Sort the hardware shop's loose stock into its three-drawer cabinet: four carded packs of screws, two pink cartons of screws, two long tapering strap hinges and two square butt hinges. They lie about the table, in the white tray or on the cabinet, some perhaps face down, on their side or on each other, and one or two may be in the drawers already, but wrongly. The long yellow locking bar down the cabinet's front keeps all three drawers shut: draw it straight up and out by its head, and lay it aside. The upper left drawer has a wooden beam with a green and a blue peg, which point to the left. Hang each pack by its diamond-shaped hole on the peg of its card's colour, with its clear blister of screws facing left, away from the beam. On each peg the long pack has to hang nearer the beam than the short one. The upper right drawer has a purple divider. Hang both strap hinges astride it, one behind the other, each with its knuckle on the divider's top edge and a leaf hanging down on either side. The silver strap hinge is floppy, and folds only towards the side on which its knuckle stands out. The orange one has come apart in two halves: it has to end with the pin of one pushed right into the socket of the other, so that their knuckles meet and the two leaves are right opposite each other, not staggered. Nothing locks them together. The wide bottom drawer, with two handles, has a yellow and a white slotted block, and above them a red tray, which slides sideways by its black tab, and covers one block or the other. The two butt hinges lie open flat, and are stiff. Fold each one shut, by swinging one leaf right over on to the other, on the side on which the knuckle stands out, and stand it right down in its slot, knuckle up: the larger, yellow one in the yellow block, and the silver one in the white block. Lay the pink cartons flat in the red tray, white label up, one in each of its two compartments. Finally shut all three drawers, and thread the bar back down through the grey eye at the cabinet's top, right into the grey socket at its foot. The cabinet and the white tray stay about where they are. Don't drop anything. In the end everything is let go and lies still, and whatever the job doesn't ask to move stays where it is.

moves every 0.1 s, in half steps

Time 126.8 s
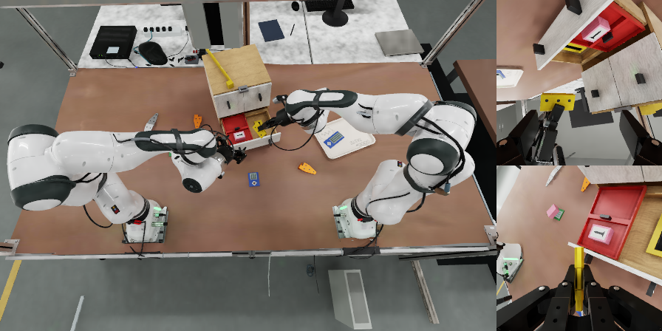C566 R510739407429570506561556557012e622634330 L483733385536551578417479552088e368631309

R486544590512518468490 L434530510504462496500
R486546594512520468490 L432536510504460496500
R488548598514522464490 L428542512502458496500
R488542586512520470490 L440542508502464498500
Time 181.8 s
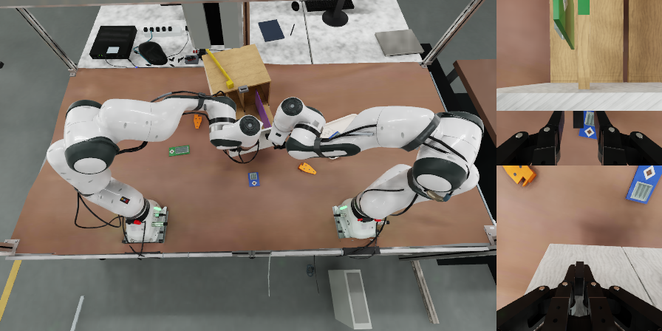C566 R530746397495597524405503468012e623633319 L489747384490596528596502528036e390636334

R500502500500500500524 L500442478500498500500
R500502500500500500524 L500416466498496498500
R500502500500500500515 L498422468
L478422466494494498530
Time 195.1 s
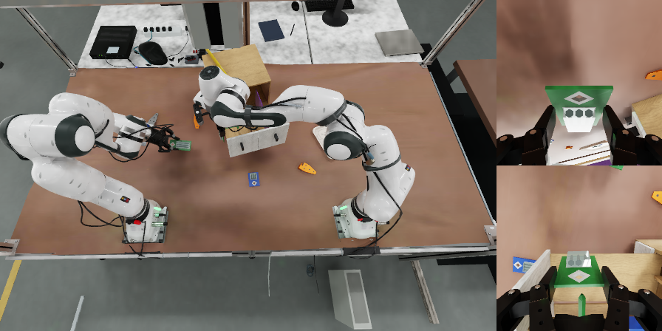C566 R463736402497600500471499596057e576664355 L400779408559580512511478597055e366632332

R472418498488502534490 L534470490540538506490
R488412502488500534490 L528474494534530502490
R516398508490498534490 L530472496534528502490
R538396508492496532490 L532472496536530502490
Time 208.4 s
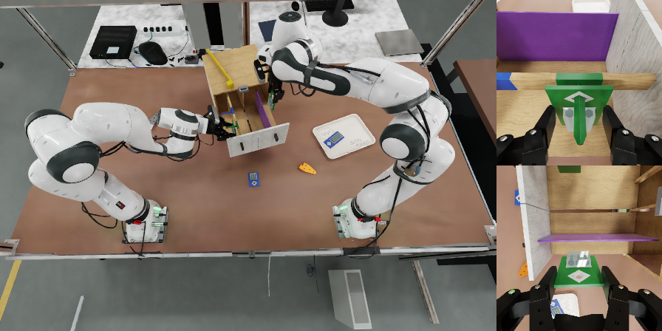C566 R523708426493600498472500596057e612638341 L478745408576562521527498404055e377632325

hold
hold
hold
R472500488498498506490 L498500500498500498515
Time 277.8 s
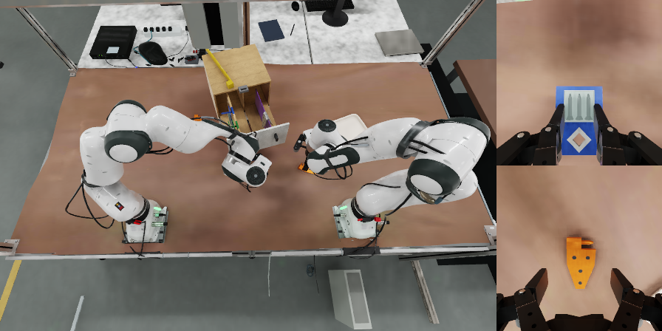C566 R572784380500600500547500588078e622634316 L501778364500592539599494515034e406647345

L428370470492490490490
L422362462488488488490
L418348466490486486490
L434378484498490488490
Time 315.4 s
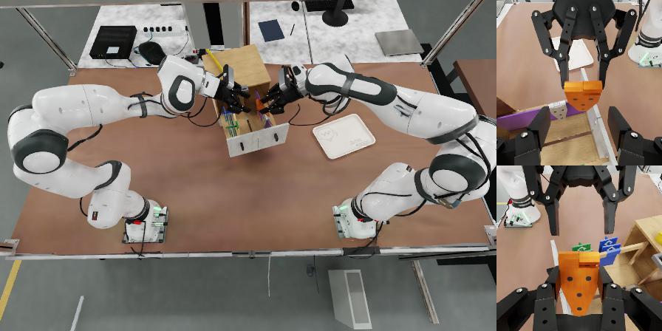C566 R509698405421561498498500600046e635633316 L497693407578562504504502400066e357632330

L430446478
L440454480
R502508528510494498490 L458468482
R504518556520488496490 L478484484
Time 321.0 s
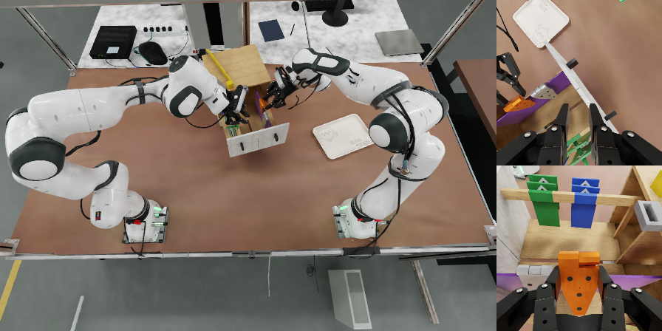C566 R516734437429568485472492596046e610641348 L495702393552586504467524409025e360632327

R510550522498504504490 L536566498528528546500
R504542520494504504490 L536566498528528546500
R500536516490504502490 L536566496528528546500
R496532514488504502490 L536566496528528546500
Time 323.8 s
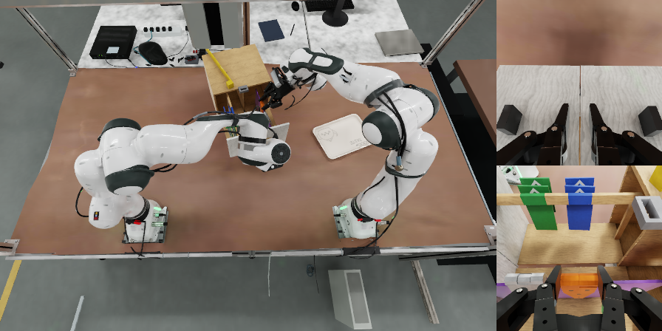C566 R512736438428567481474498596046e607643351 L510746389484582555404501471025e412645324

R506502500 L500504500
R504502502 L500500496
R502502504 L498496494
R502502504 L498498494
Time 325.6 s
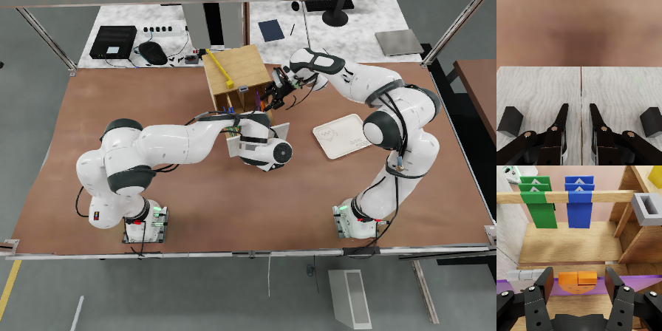C566 R513736438428567482474499597065e608643351 L511746388483582555404500471025e413646324

R496500498 L496502498
hold
hold
hold
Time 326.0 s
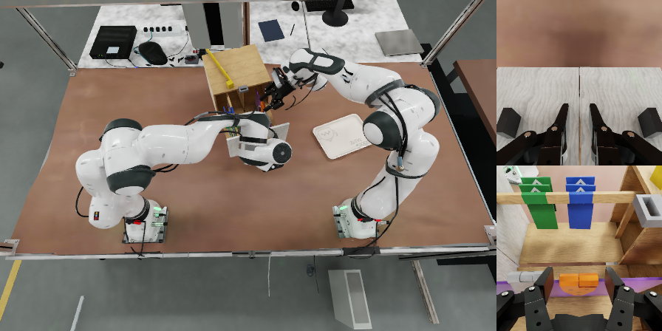C566 R513736438428567482474499597065e608643351 L510746388483582555404500471025e413646324

R512474506
R526448508
R540422512
R538428508
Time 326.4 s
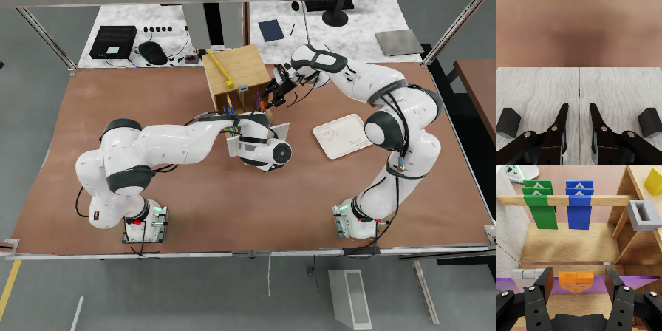C566 R515731440429568482473497596065e609642350 L510746388483582555404500471025e413646324

R536418504
R534416500
R532408498
R524428498
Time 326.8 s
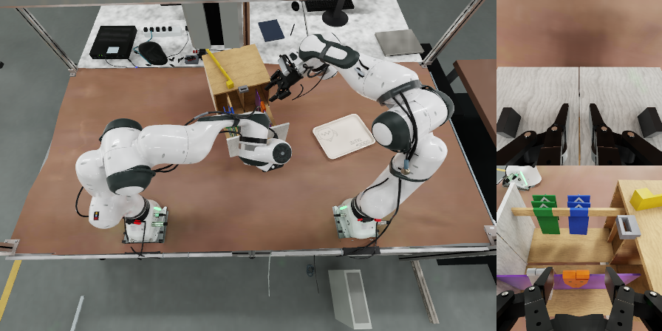C566 R519719441429568482473497596065e613640347 L510746388483582555404500471025e413646324

R520424498
R516420498
R514414498
R512426498
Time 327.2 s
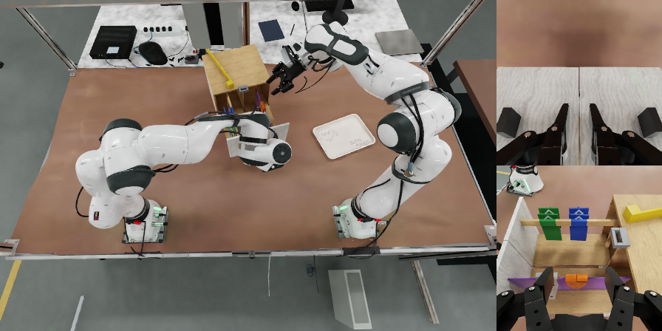C566 R520708441428568482473497596065e615638345 L510746388483582555404500471025e413646324

R510434498
R510444498
R508450498
R508454498
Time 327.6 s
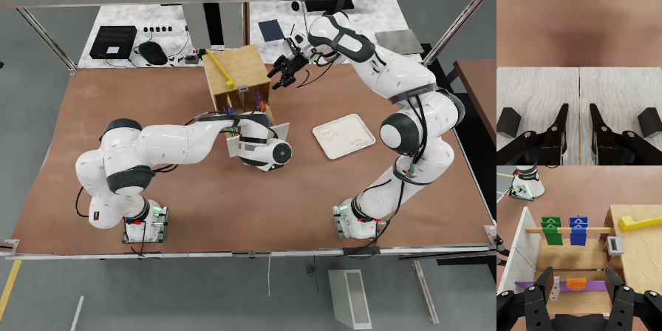C566 R521700441428567482473497596065e616638344 L510746388483582555404500471025e413646324

R508460498
R508466498
R510470496
R510472496
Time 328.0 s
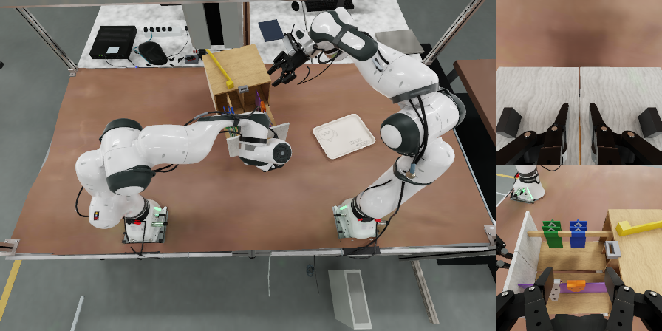C566 R521696441428567482473497596065e617638343 L510746388483582555404500471025e413646324

R510472496
R508472496
R508478496
R508484496
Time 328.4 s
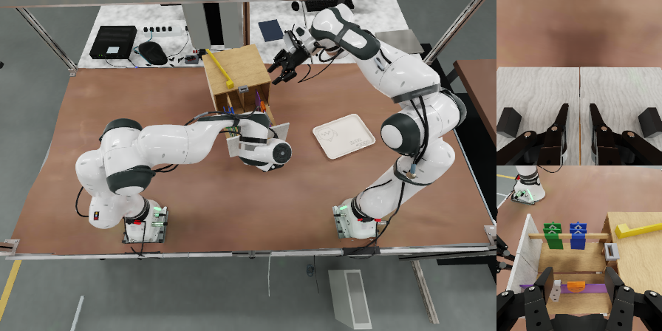C566 R521694441428567482473497596065e617638343 L510746388483582555404500471025e413646324

R510490496
R510492496
R508492498
R506494498
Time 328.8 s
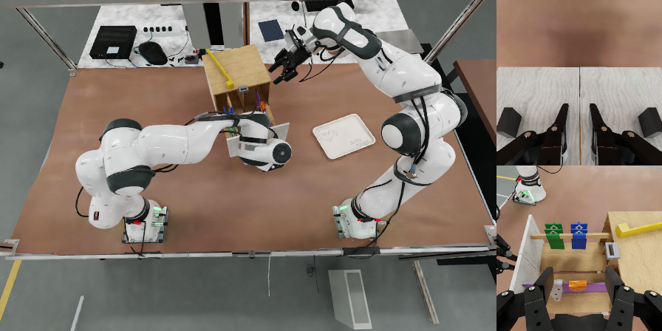C566 R522693441428567482474498596065e617638343 L510746388483582555404500471025e413646324

R502496498
hold
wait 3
R522502518500506500500 L496500512
R548502536500510500500 L492500524
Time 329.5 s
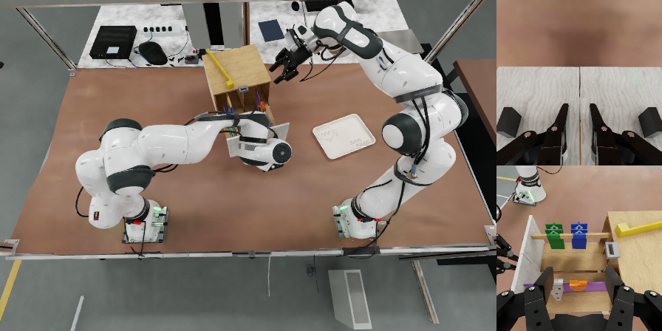C566 R523692441428567482475499597065e618637343 L510746389483582555404500471025e413646324

R570502552502516500500 L490500534
R558502540502512500500 L492500528
R560502540502512502500 L490500532
R560502538500512502500 L490500536
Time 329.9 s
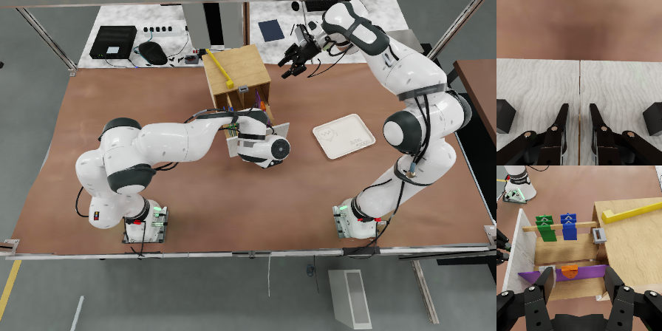C566 R532692449427568488482499598065e619637343 L509746393483582555405501469025e413646324

R570502544500514502500 L488500542
R554502532500510502500 L490500536500506504500
R556502534500512502500 L484498552500504504500
R558502538502512502500 L478498572
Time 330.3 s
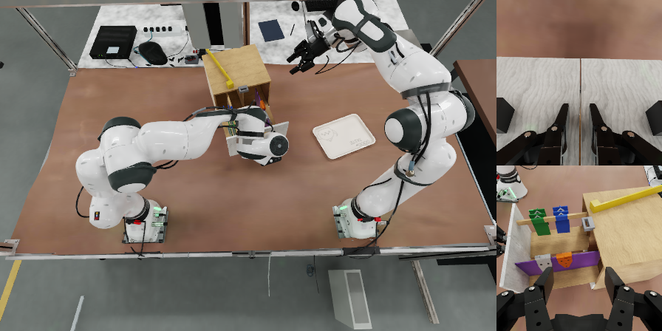C566 R542692455427568492489499599065e621637344 L508746396484582554405501470025e412646326

R566502546502514502500 L472498594
R552502536502512502500 L474498582
R530502524502506502500 L472498590
R506502510 L470498594
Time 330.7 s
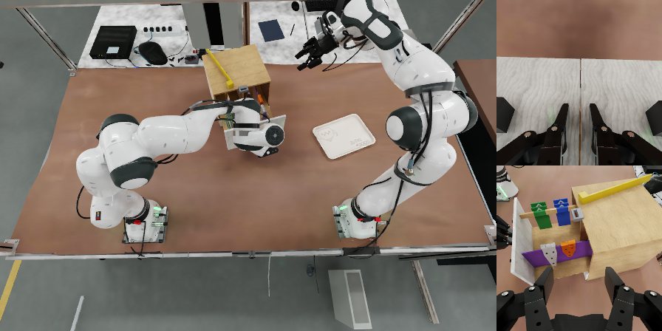C566 R550692460427568497495499600065e622637344 L505746406484583554405502470025e412646328

R494502502 L470498594502504504500
R492502502 L468498604502504504500
R492502502 L465498612502504506500
R492502502 L468500606502502506500
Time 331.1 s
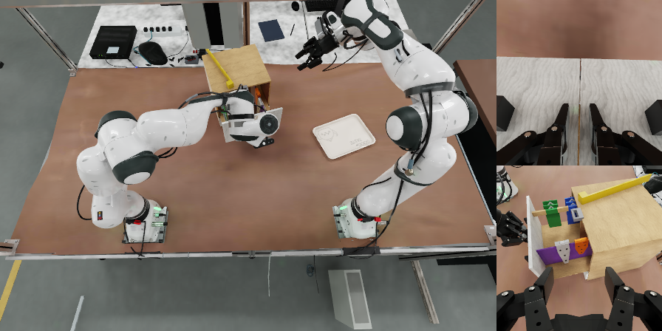C566 R550692460427568497495499600065e622637344 L501746417485583554405502470025e411646331

R494502502 L467500610502502506500
R494502502 L469502614502502506500
R496502504 L474504606502502508500
R496502504 L473504612502502508500
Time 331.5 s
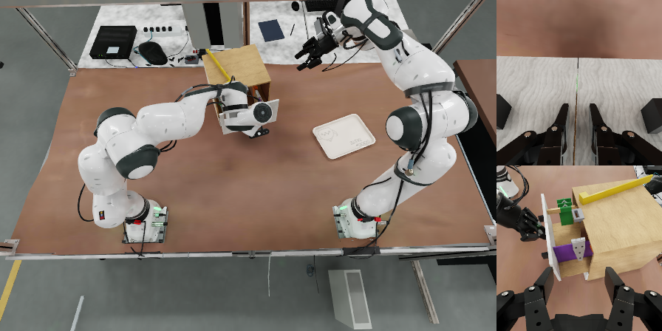C566 R550692460427568497494499600065e622637344 L497746429486583554404502471025e411646335

R498502504 L473504616502502508500e518528550
R498502504 L480504608502500506500e518528548
R498502504 L480504602502500506500
R498502504 L482504596502502506500
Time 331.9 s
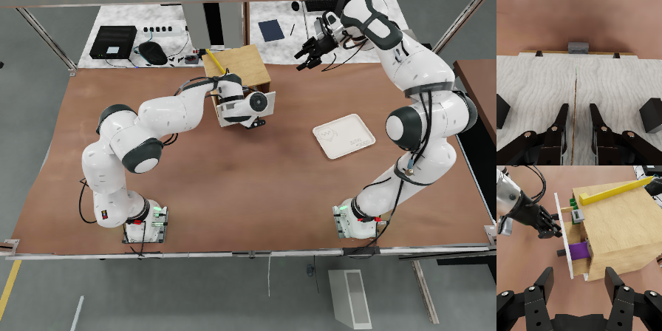C566 R549692460426567497494498600065e622637344 L493746441485583554405502470025e411648340

R500502504 L486506590502502506500
L488506586500502506500
L492506570500502506500
L494506564500502506500
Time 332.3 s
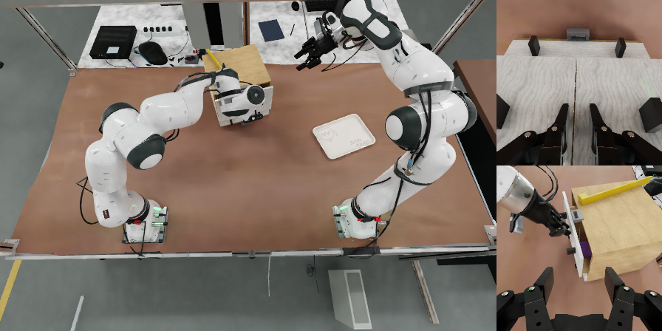C566 R549693460426567497494498600065e622638345 L490746449485582555405502470025e412650343

L496506558
L498506548
L498506548
L498506548
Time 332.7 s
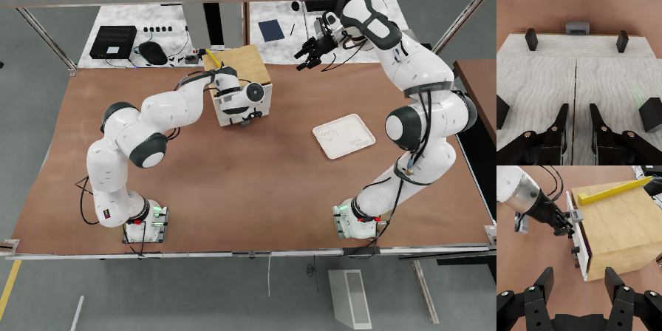C566 R549693460426567497494498600065e622638345 L490746452484582555405502470025e412650344

L498506550
L498506552
L498506552
L498506552
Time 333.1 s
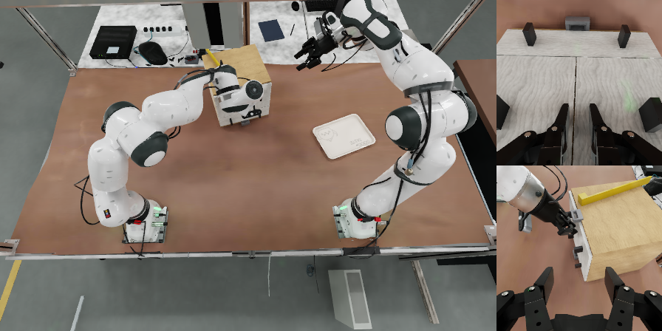C566 R549693460426567497494498600065e622638345 L489746454484582554405501470025e412651345

L498506548
L498506548
L498506548
L498506548
L498506548
L498506548
L498506548
L498506548
L498506548
L498506548
L498506548
L498506548
L504494520
L508482494502502502500
L514470466
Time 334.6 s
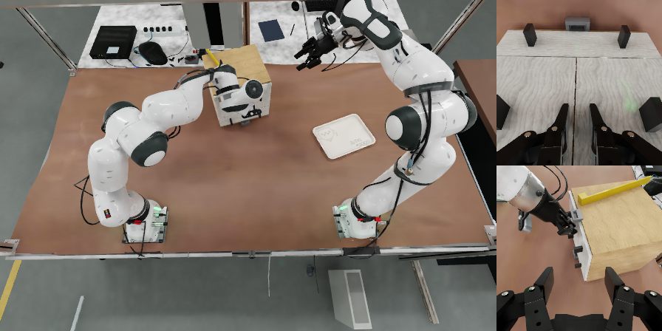C566 R549692460426567497494498600065e622638345 L489745454485583554404502471025e412651345

L514468464
L508442450498498502536
L498420442496494500536
L486388460492488498535
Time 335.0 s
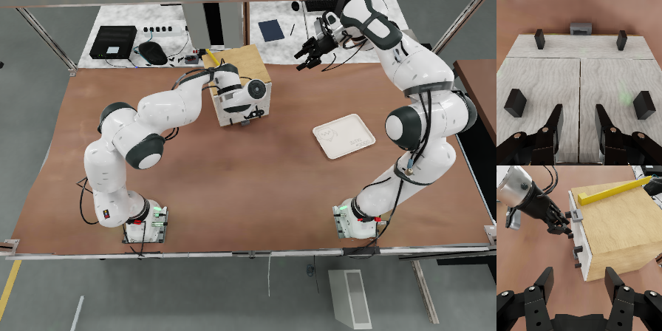C566 R549692460426567497494498600065e622638345 L492738448485583554404502470045e410648342

L478362478488486498523
L470356500484484496511
L468360516480486496500
L460396534476482496500
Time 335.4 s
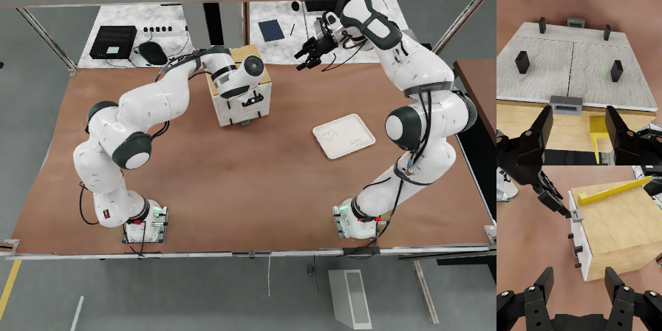C566 R549692460426567497494498600065e622638345 L487717447484587546408504461061e405644341

L458432542474482496500
L466466540478484496500
L474490540482490498500
L482506538486492500500
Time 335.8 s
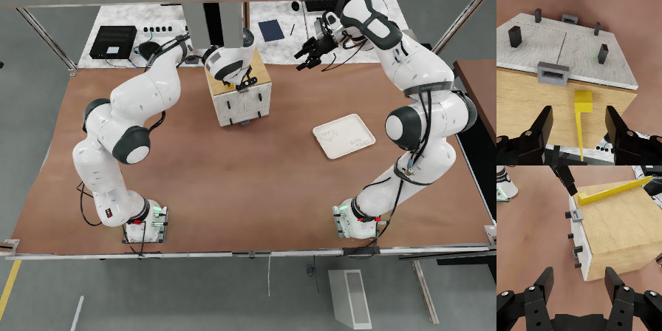C566 R549692460426567497494498600065e622638345 L480709451484592536412503453061e403644344

L488514534490496502500
L490514532492496504500
L492510528492498504500
L494506524492500504500
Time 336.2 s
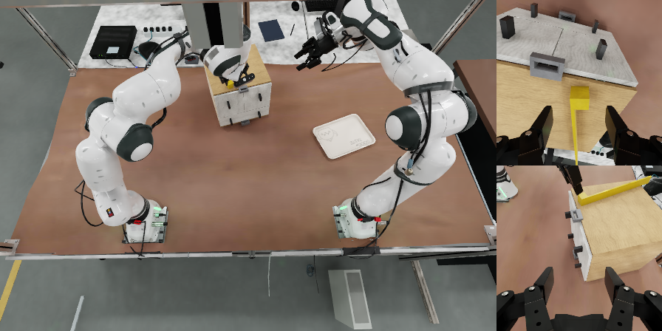C566 R549692460426567497494498600065e622638345 L477710455483593533413502450061e403645346

L494504524492500502500
L492504524492500502500
L492506524492500502500
L494506520494500502500
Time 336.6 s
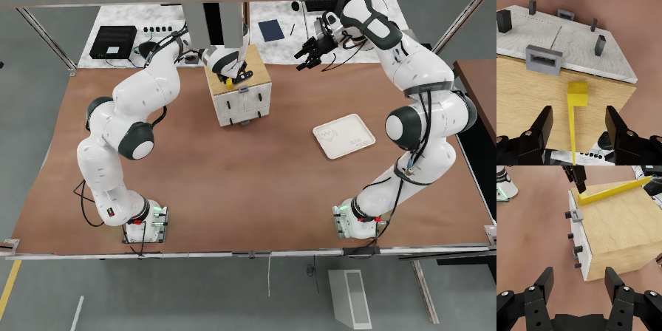C566 R549692460426567497494498600065e622638345 L475710457484594531414502449061e403646347

L500506516
L504504512
L506504510496502504500
L506504510496502504500
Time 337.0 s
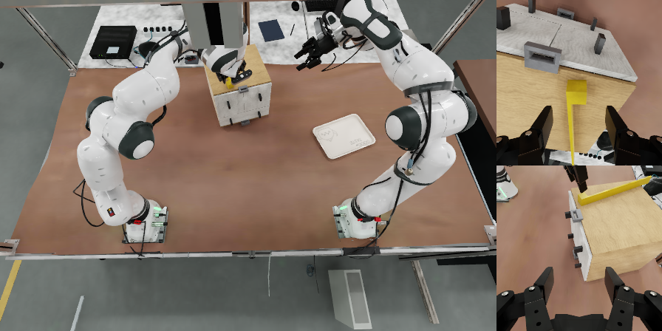C566 R549692460426567497494498600065e622638345 L474711457484594530414502448061e403646348

L506504510496502504500
L506504512
L506500512
L506498508
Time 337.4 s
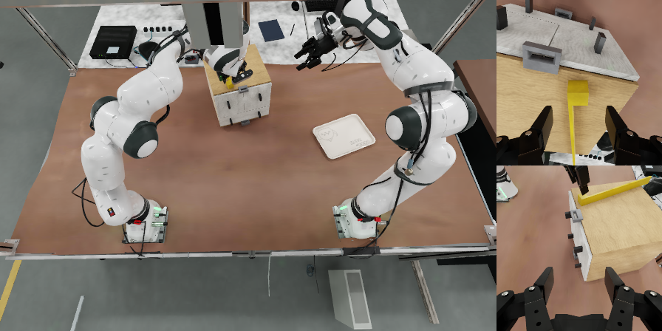C566 R549692460426567497494498600065e622637345 L475712459482594529414499449061e405648349

L504496502
L502494498
L500496496
L498498496
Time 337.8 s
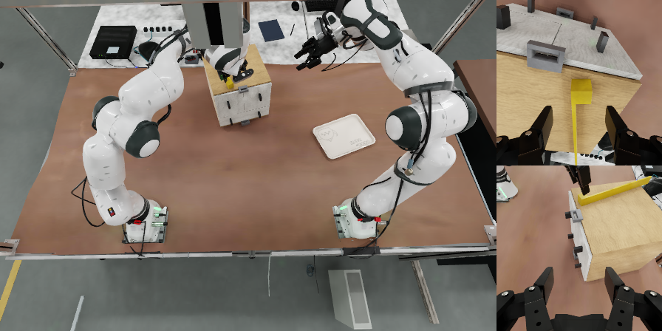C566 R549692460426567497494498600065e622637345 L475711459482594529414500449061e406649350

L496500496
L496500496
L496500496
L496500496
L496500496
L496500496
L496500496
L498500494
L498500494
L498500496
L498498496
L498498498
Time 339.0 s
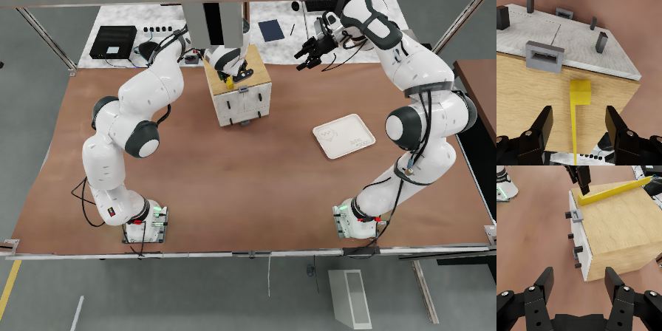C566 R549692460426567497494498600065e622637345 L475711459482594529414499449061e406649350

hold
hold
hold
hold
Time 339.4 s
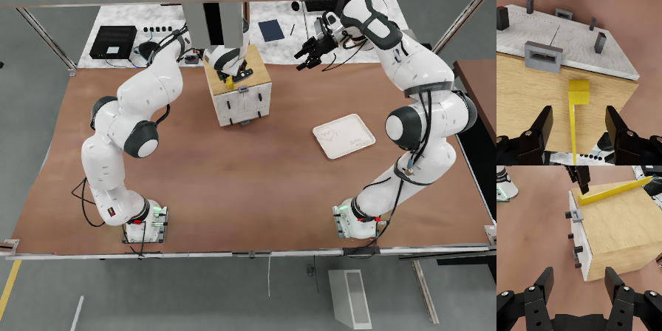C566 R549692460426567497494498600065e622637345 L475711458482594529414499449061e405648350

hold
R500506488510492492523 L500522504
R500512476522484484523 L498542506
R502518466532476476522 L498558508
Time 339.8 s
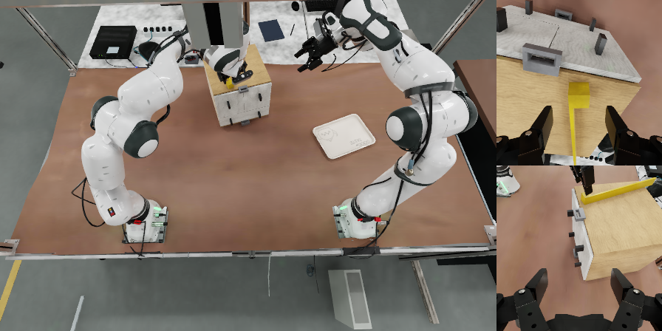C566 R549693459428569497489494599083e622637343 L475714458483594529414499450061e405648350

R502520460538474472510 L496566510
R500520458540472470500 L496556510
R502522458540472470500 L496542510
R502524460540472470500 L498530512
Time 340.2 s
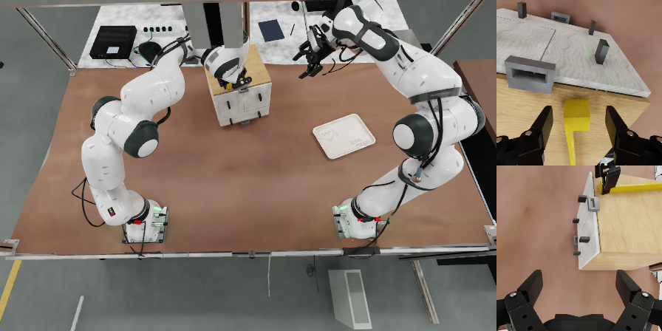C566 R549696452438578500473478594088e624635337 L474722458483594528413499451061e405648350

R504526462540472470500 L500524512
R498532464540472472500 L500516512
R494536466540472472500 L502510512
R486546466538474474500 L502506512504496500500
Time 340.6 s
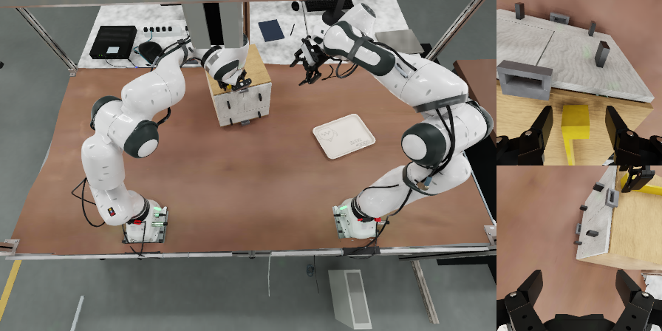C566 R547700447448585507456467584088e626634331 L474724458483594528413499451061e405648350

R480552466536476474500 L502502512504496500500
R472560468534476476500 L502502512504496500477
R466564468534476478500 L502502512504496500477
R462570472532478480500 L502502512504496500460
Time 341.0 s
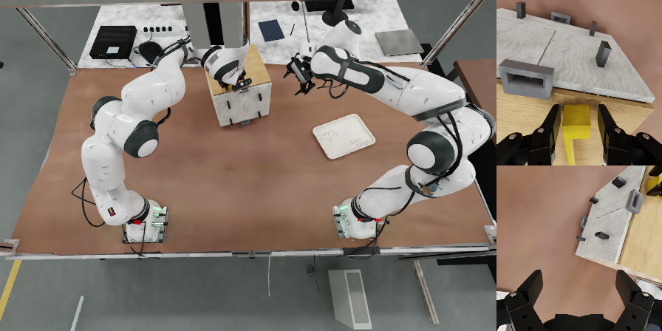C566 R542710441457589514443461572088e627634327 L474724459483594528413500450041e405648350

R458572474530480482500 L500504510504496500460
R468556482524486486500 L500504510502498502462
R464554484522486486500 L500504508502500502471
R460556488520488488500 L500504508502500502471
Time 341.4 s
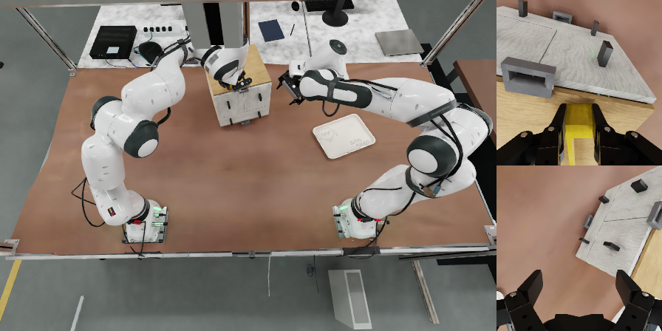C566 R537720436461590520435458563088e626634326 L474724459483594529414500449030e405648350

R456556492518488488500 L500504508502500502471
R448566494518490488500 L500474508
R440572498516490488500 L500444508
R434578500516492490500 L500414508
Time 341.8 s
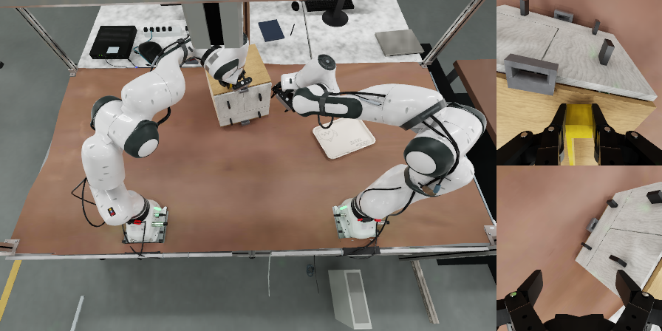C566 R531729432465590524428457555088e623634327 L474722460484594529414501449030e405648350

R444560506512496492500 L500418504
R444562506512496494500 L502408498498500500490
R442562506514494492500 L502402496
R436568504516494492500 L504394492496500498490
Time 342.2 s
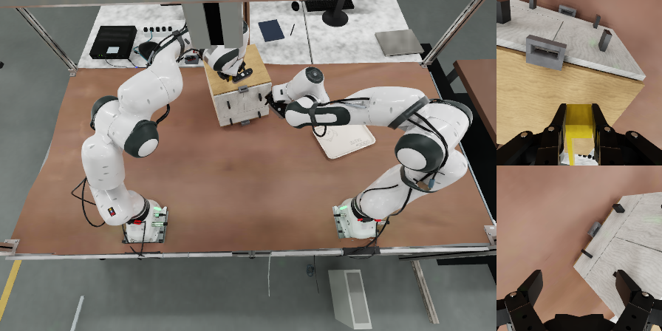C566 R525739431467590528424457549088e618635332 L474711460483594530415502447030e405648350

R428576500518492490500 L510394490492496490490
R424582500518490490500 L518398488488494482490
R430574502516490492500 L522418486486492478490
R428574506518488492500 L526420486484490472490
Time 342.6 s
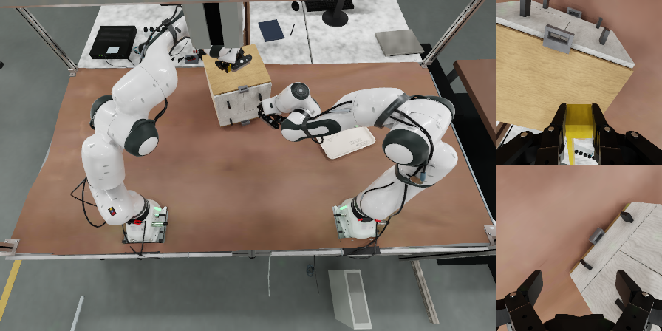C566 R518750428471590534419458541088e611637337 L475697460488595528418506442030e404649351

R426574510522486490500 L532420484482486468490
R436554516518488492500 L530436482484488472490
R434556520520486490500 L532428482484486468490
R430556526524482486500 L536424478482482464490
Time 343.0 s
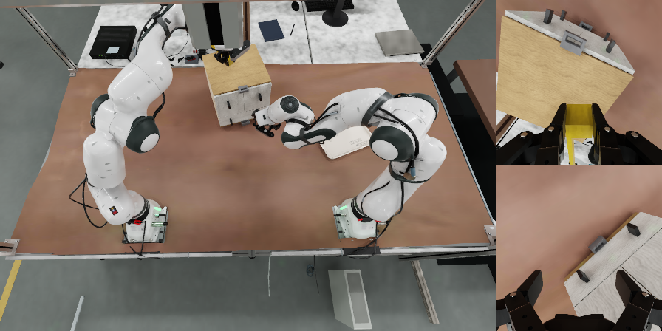C566 R512759427474588539414461531088e604640342 L477688460499598522425514435030e403650354

R428558532528480484500 L538412474480480458490
R426562532532478482500 L538404474478478456490
R428560536534474480500 L538400474478478454490
R432556540536472480500 L538400474478478454490
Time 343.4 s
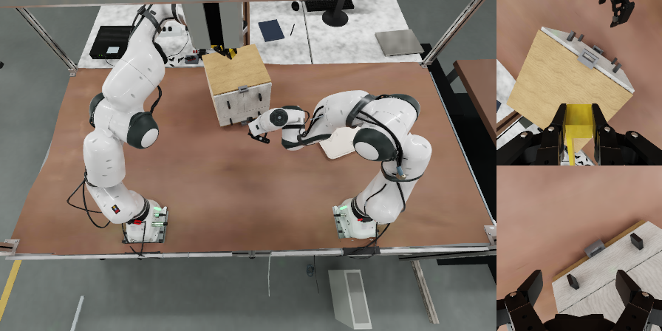C566 R507767429478584549407467516088e595645344 L480676458517597515438522425030e401650357

R436548546538472478500 L538404476480478454490
R440540550540470478500 L538406474480478454490
R444534550540470476500 L538408472480478452490
R446532550542468476500 L538406470480478450490
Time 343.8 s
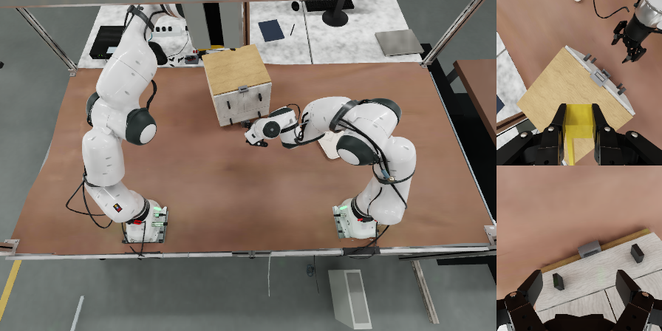C566 R502773433480578560403477497088e585651344 L484666459535593512455528415030e399650359

R448532552542468476500 L534406466480478450490
R448532554542470476500 L528406460478478450490
R448534560540472476500 L522412454478478450490
R446536564540472478500 L518418452478478450490
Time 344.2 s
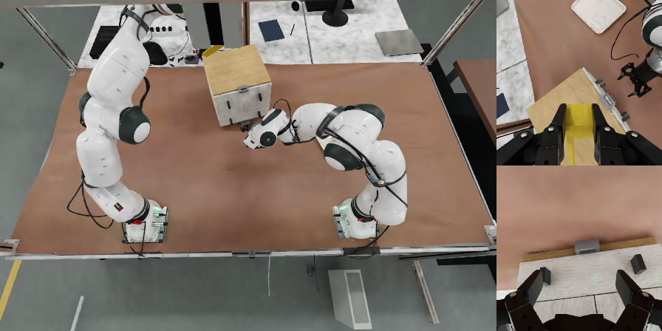C566 R499777438480569570402492480088e577657343 L488655460553584512474530408030e395647357

R444538576532478484500 L514424450478478450490
R444538586522484490500e442582534 L512432448476480450490
R450528572514490496500e456566534 L506448448482488462490
R454518562510492498500 L504454448482486462490
